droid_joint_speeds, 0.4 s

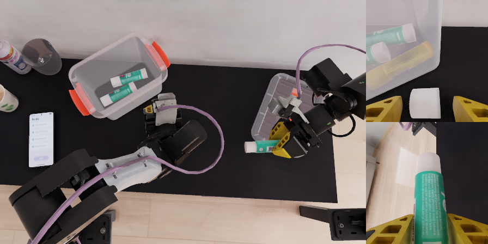R joints 30 104 69 -58 -63 -40, 196 -120 146, -46 76 -45, 69 -1 -72, 29. L joints -55 114 50 8 -54 -41, 329 161 35, 85 20 -49, 15 -98 -14, 46. Camera 109 102 771, 23 -1 -97, -2 -100 0

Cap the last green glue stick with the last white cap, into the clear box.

[0.00, 0.00, -0.01, 0.02, 0.00, 0.01, 1.00, 0.07, 0.14, -0.02, 0.22, 0.05, 0.09, 0.51]
